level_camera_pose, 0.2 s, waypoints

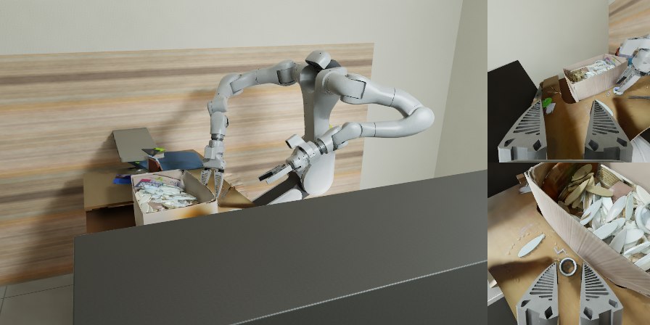R -151 787 1748, -12 89 -43, -96 -1 26, 60. L 83 636 1547, -86 42 -30, -18 29 94, 118. Camera 830, 0 34 94, 100 0 0
R462697687488589457404499526060 L521659637414542470482529594118

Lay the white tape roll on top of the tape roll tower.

R463700686488589456404500526059
